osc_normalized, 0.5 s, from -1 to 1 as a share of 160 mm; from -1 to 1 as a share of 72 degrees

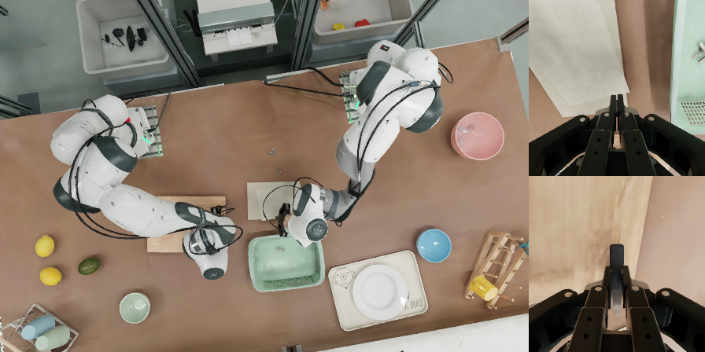R 347 -204 46, -58 2 -82, -81 3 58, 12. L 426 36 104, -8 -27 -96, 96 -29 0, 4. Camera 344 -4 1380, -7 1 -100, 18 98 0

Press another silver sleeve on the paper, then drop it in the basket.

[0.001, -0.225, 0.012, 0.000, 0.000, 0.000, 1.00, 0.345, 0.017, 0.073, 0.066, -0.024, -0.035, 1.00]
